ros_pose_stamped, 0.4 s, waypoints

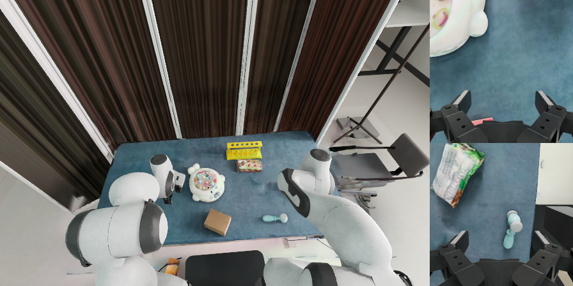R 345 -360 219, 0 0 -100, -100 -2 0, 85. L 447 248 112, 0 0 -100, -98 22 0, 85. Camera -84 22 1152, 64 -1 -76, -6 -100 -3
right_pose: {position: {x: 0.3449, y: -0.3604, z: 0.2195}, orientation: {x: -0.714, y: 0.700, z: -0.002, w: 0.001}}
right_gripper: {position: 0.0849}
left_pose: {position: {x: 0.4474, y: 0.2484, z: 0.1123}, orientation: {x: 0.626, y: -0.780, z: 0.000, w: 0.000}}
left_gripper: {position: 0.0848}

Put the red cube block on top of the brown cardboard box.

right_pose: {position: {x: 0.3449, y: -0.3604, z: 0.2195}, orientation: {x: -0.714, y: 0.700, z: -0.002, w: 0.000}}
right_gripper: {position: 0.0850}
left_pose: {position: {x: 0.5307, y: 0.3823, z: 0.1049}, orientation: {x: 0.701, y: -0.713, z: 0.000, w: 0.000}}
left_gripper: {position: 0.0849}
